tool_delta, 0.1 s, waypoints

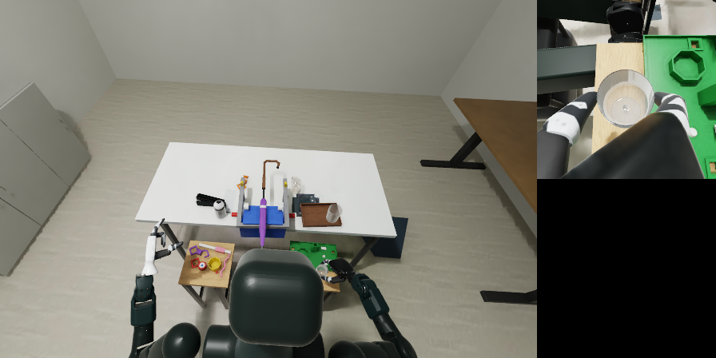R 286 1169 381, -64 76 7, 9 -2 100, 53, tips 10 61 189, 26 130 188, 7 87 132, -14 98 127, -34 112 121. L -345 860 425, 76 -30 57, -64 -32 70, 99, tips 5 68 195, -8 167 190, 15 94 146, 37 102 140, 57 114 132. Camera 1134, 2 78 62, 100 -2 0

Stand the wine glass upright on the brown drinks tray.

R501500501501500499487i500500500 L500500500500499500501
